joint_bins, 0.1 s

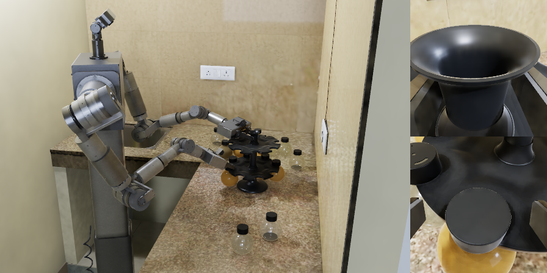R joints 116 -103 -121 -81 -8 51 15, 531 52 125, 79 35 -50, 40 -92 -3, 66. L joints -107 -92 124 -96 -33 33 24, 651 55 249, 64 -75 -16, -76 -65 -1, 38. Camera 178 -1766 933, 13 93 -34, 99 -14 0

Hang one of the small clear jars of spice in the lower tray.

128 129 127 123 128 132 128 211 128 128 128 128 128 128 128 110
